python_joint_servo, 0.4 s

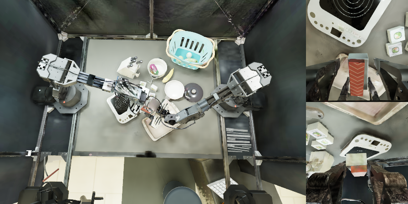R joints 27 13 22 -66 45 101, -93 6 115, 36 68 -65, -88 47 1, 35. L joints -12 17 0 1 75 -163, -78 45 110, 0 1 -100, 90 -44 0, 62. Camera -304 -18 1020, 27 0 -96, 2 -100 1
right.servo_j([0.476, 0.220, 0.378, -1.155, 0.777, 1.765])
right.gripper.move(0.035)
left.servo_j([-0.206, 0.302, 0.003, 0.021, 1.302, -2.844])
left.gripper.move(0.062)

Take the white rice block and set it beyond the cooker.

right.servo_j([0.478, 0.220, 0.378, -1.156, 0.777, 1.765])
right.gripper.move(0.022)
left.servo_j([-0.202, 0.290, 0.025, 0.028, 1.284, -2.869])
left.gripper.move(0.022)
